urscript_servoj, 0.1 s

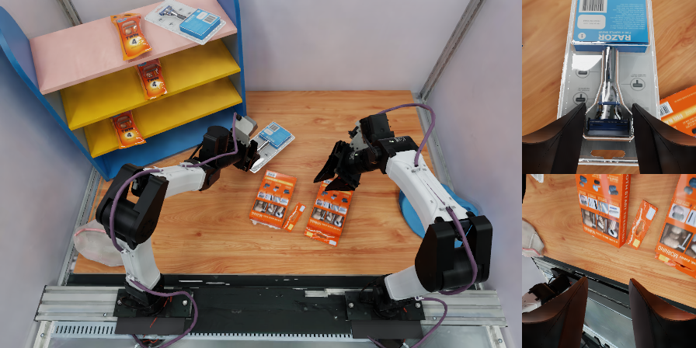R joints 10 85 68 -48 -30 37, 289 -148 171, 27 56 -79, -25 -75 -61, 41. L joints -26 106 57 23 15 5, 433 52 97, 67 -61 -43, -66 -75 4, 43. Camera -159 0 965, 51 2 -86, 1 -100 -2
servoj([0.1742, 1.4790, 1.1909, -0.8435, -0.5197, 0.6433]) # right
rq_move(140) # right
servoj([-0.4544, 1.8451, 1.0010, 0.4041, 0.2607, 0.0793]) # left
rq_move(132) # left

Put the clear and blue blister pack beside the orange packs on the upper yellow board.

rq_move(141) # right
servoj([-0.5517, 1.6404, 1.0013, 0.2653, -0.0952, -0.0497]) # left
rq_move(255) # left
